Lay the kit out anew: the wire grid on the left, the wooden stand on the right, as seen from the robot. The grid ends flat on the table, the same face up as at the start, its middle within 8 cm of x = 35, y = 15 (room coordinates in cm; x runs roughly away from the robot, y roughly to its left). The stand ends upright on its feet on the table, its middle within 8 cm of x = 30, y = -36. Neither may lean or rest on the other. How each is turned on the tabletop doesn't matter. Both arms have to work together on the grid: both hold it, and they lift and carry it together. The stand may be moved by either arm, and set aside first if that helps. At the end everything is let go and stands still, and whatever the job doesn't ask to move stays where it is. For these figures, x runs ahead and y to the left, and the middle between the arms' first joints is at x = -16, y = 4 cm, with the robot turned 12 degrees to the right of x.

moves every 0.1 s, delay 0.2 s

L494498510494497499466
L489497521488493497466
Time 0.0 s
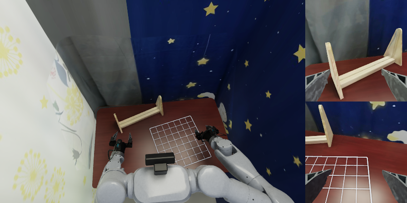C557 R578778370475557578595499530079e622713252 L451778362506530595600502493073e429749225

L485488531488491497478
L485487534487491497495
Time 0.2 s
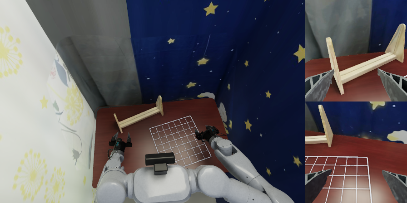C557 R578778370475557578595499530079e622713252 L449778365503538593600500497050e430752229

L485485535486491496500
L485484536486491496500
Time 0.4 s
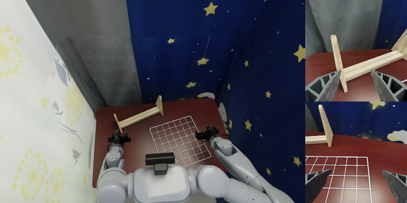C557 R578778370475557578595499530079e622713252 L445778370498549587600499503045e433760239

L491486525494494497500e485509548
L491489521493495500500
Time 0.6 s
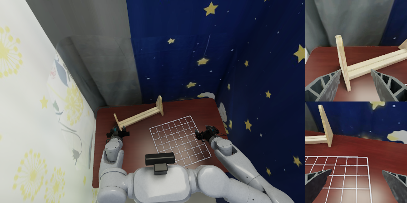C557 R578778370475557578595499530079e622713252 L443776376494559581599495511045e433766251

L491496519488494498500
L491492519491496500500e470488548
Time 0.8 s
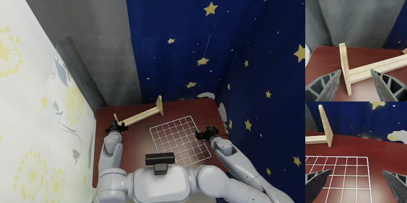C557 R578778370475557578595499530079e622713252 L441775380492565576599494516045e427766264

L490491517490494500500e481489548
L492494513488493499500
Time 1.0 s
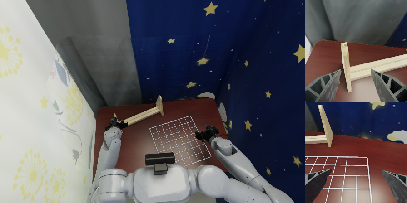C557 R578778370475557578595499530079e622713252 L440774383491568572598494518045e424765271

L494492514492494499500
L497494511492494498500e447450536
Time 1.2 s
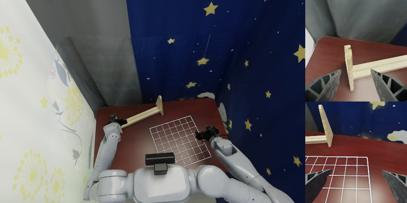C557 R578778370475557578595499530079e622713252 L438774385487575564597496525045e422763279

L495496508490494499500e430426536
L481493507489493504500
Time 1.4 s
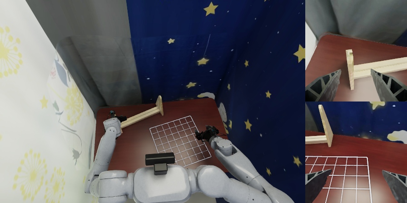C557 R578778370475557578595499530079e622713252 L441774387490580559595491528045e414755287

L487493507489493502500
L490493508490492501500
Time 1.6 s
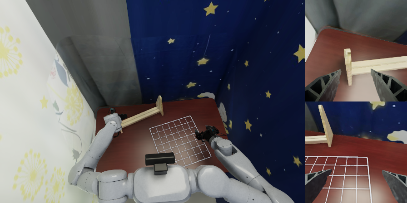C557 R578778370475557578595499530079e622713252 L438773388486585552594495533045e404742294

L490493508491493502500
L492494505496496502500e495471514
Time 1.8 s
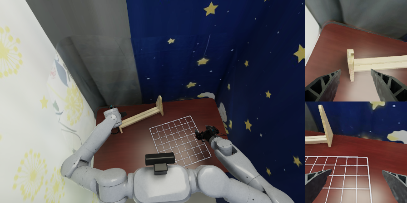C557 R578778370475557578595499530079e622713252 L437773389484589542592498540045e399730301

L494495504
L498499501
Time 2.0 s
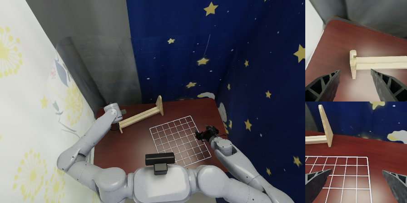C557 R578778370475557578595499530079e622713252 L435771390482590540591500542045e399726303

hold
hold
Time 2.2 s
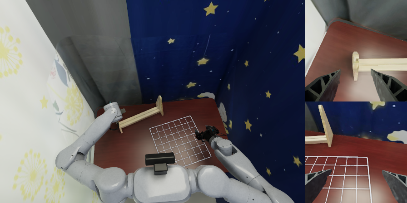C557 R578778370475557578595499530079e622713252 L435771390481590540591500542045e398724304

L498510503500500500490
L497520505500499500490
L496531505499499500494
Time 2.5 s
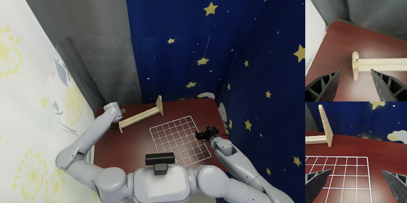C557 R578778370475557578595499530079e622713252 L435772391481589541591500542042e398725304

L496534506e501501502
L497524503e499495502
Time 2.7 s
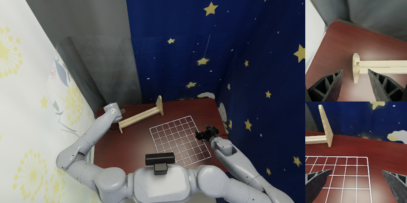C557 R578778370475557578595499530079e622713252 L434777392481589541591500542036e399726304

L495518503
L496517505
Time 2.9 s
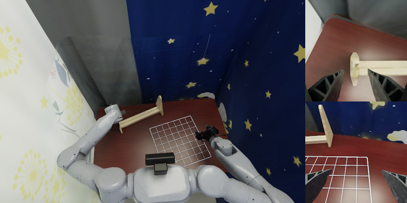C557 R578778370475557578595499530079e622713252 L434784392481590539591500542036e399726304

L498519503
L499516502
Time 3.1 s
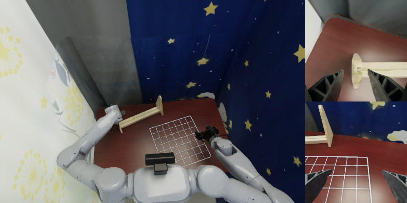C557 R578778370475557578595499530079e622713252 L432787394481590540590500543036e399726304

L500510501
L500509501
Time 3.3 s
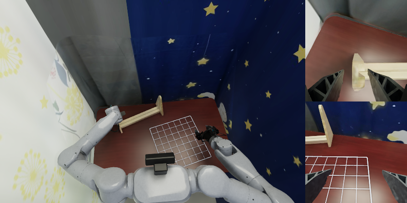C557 R578778370475557578595499530079e622713252 L432789395481590540590500543036e400727304

L500508502e500496503
L500509501e500496503
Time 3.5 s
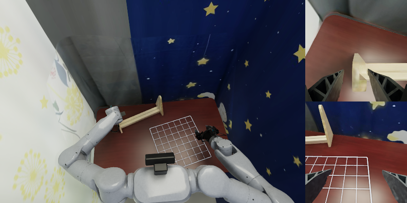C557 R578778370475557578595499530079e622713252 L432791395481590540590500543036e400727305

L498507502
L498507502
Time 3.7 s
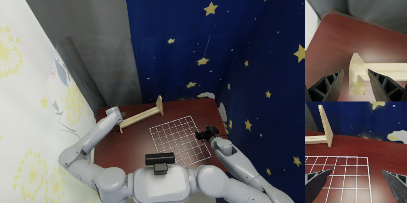C557 R578778370475557578595499530079e622713252 L432793395481590540590500543036e400726305

L500508501
L500506500
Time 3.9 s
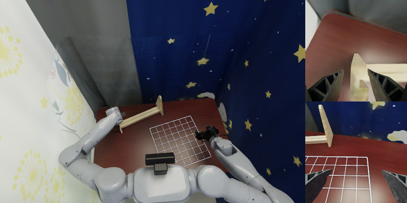C557 R578778370475557578595499530079e622713252 L431794396481590540590500543036e400726305

L501504500
hold
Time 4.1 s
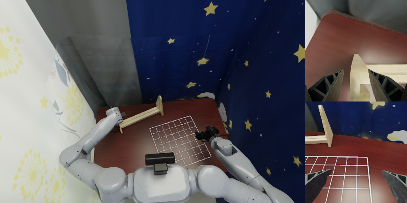C557 R578778370475557578595499530079e622713252 L431795396481590540590500543036e400727306

hold
hold
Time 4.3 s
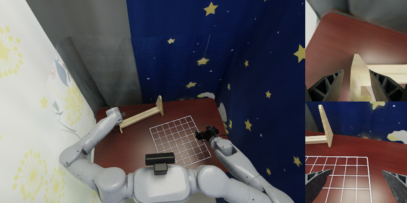C557 R578778370475557578595499530079e622713252 L432795396481590540590500543036e400727306

hold
L500501499500500500464
L500500499500500500464
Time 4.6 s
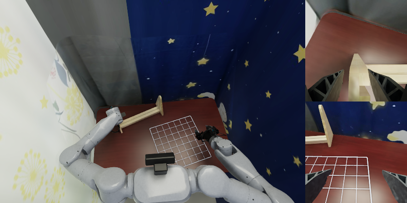C557 R578778370475557578595499530079e622713252 L432795396481590540590500543036e400727306

L500500500500500500477
L500500500500500500489
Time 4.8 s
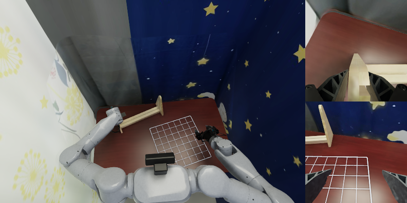C557 R578778370475557578595499530079e622713252 L432795396481590540590500543012e400727306

L500500500500500500489
L499500500500500500489
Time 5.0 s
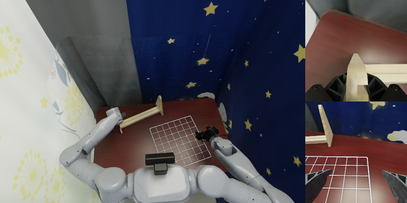C557 R578778370475557578595499530079e622713252 L432795396481590540591500543012e400727306

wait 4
L500495500
L500491500
L500483501
L501476502
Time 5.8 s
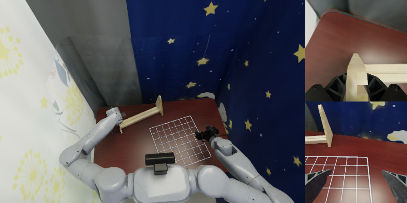C557 R578778370475557578595499530079e622713252 L431794395481590539590501543012e400726305

L502472504
L502471504
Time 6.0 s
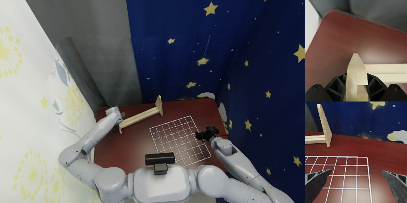C557 R578778370475557578595499530079e622713252 L431791395480590538590501543012e400725305

L502481504
L502490504
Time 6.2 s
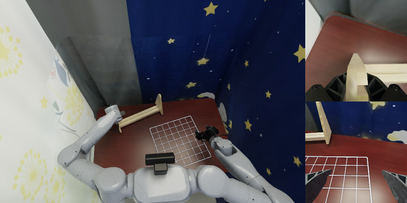C557 R578778370475557578595499530079e622713252 L431786395481590539590501543012e399724306

L501497502
L501497501
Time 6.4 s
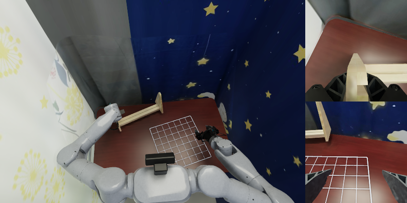C557 R578778370475557578595499530079e622713252 L431785395481590539590501543012e399724306

L501497501
L502497502
L501498501
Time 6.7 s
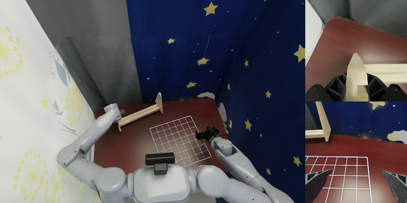C557 R578778370475557578595499530079e622713252 L431784395481590539590501543012e399723306

hold
hold
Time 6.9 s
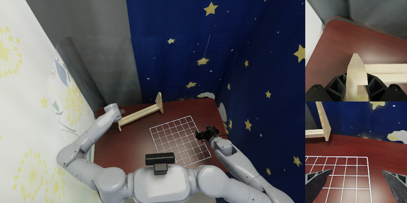C557 R578778370475557578595499530079e622713252 L432784396481590540590501543012e399723306

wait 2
L511500503500504500490
L522500506500508500490
L532500509500510500490
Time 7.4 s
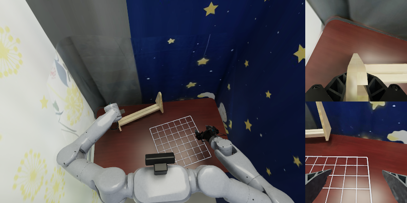C557 R578778370475557578595499530079e622713252 L434784396482590540592501540012e400724307

L534500509500510500490
L535501509500506500490
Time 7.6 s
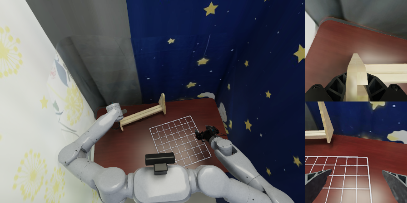C557 R578778370475557578595499530079e622713252 L440784398485590541594500533012e402725309

L535501510
L535500510e520499524
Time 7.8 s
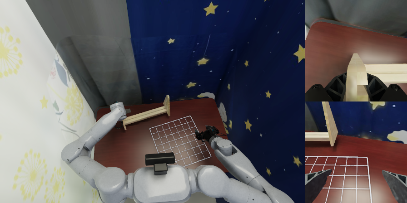C557 R578778370475557578595499530079e622713252 L445784399487590542595500530012e404725312

L536499510500500500490e521496524
L535499510
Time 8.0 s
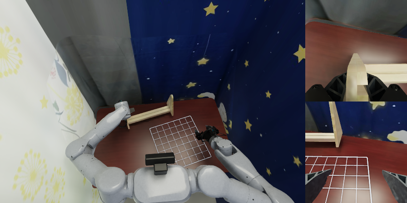C557 R578778370475557578595499530079e622713252 L454784402487590542595500531012e409726318

L536500510
L536500509500502500490
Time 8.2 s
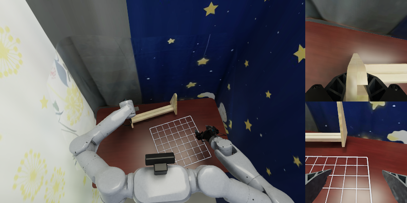C557 R578778370475557578595499530079e622713252 L459784403486590542595500531012e412726321

L535499509e523493520
L535499509500502500490e524490520
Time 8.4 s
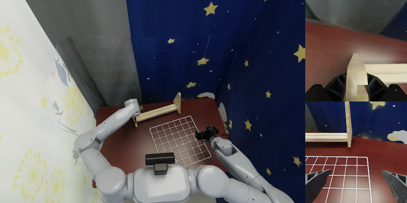C557 R578778370475557578595499530079e622713252 L466784405487590542595500530012e417726325

L535498511
L535499510500503501490
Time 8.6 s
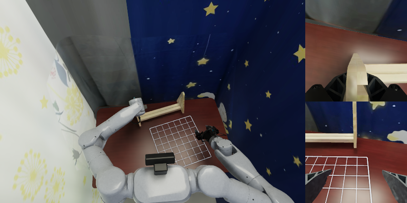C557 R578778370475557578595499530079e622713252 L473784407487590542596500529012e422725328

L536500509500503501490
L535499509e528490515
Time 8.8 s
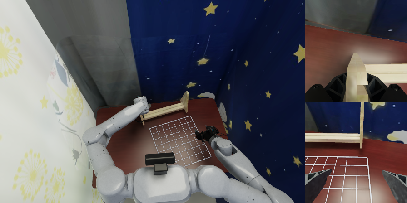C557 R578778370475557578595499530079e622713252 L481784409488590542596500527012e428724332

L535499509500503500490e528488515
L534498511501504501490
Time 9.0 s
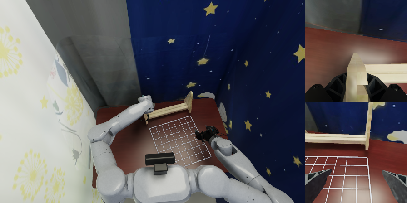C557 R578778370475557578595499530079e622713252 L487784410488590541596500527012e433723335

L534500510500503501490
L536501509500503500490
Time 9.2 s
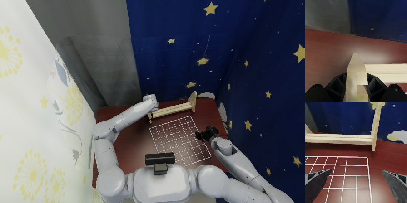C557 R578778370475557578595499530079e622713252 L493783413489590542597500524012e438721337

L536501509
L535502509500503501490
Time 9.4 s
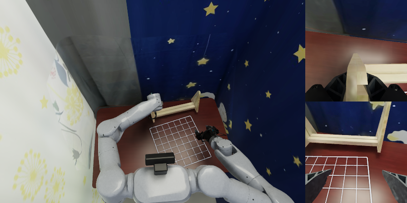C557 R578778370475557578595499530079e622713252 L500784414490590542597500523012e445721339

L535503509500504501490e537492505
L535506509500503500490e538493502
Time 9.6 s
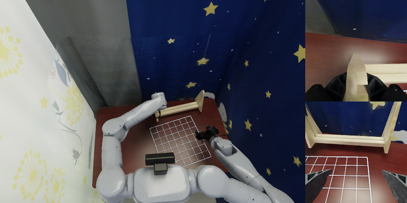C557 R578778370475557578595499530079e622713252 L507784416491590542598500521012e452720340

L531506510501503501490
L519505506
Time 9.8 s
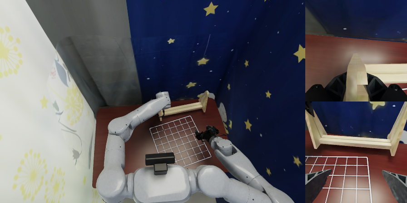C557 R578778370475557578595499530079e622713252 L514785418492590542598499519012e459719340

L515507504
L513509506500502501490
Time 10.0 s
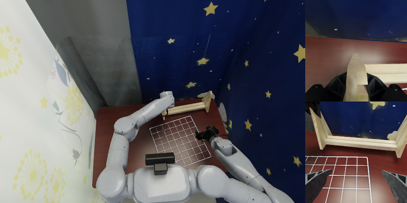C557 R578778370475557578595499530079e622713252 L520786420493590543598500517012e466718340

L515510504
L512509502
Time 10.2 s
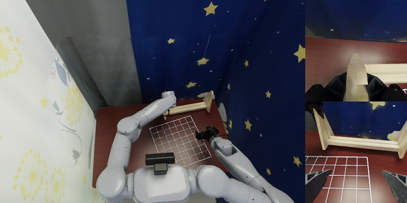C557 R578778370475557578595499530079e622713252 L522788421493590543599500516012e471718340

L506506501
L504506501500501500490
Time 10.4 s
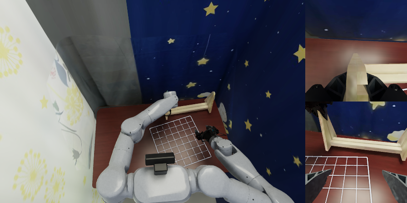C557 R578778370475557578595499530079e622713252 L524789422493590543599500516012e473719339

L502508501
L502509500
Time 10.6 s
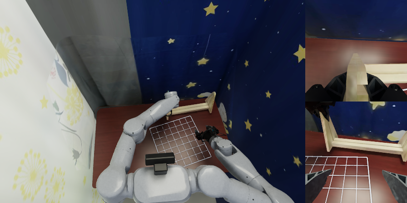C557 R578778370475557578595499530079e622713252 L525790422494590543599500515012e475719338

L502509500500501501490
L503508501
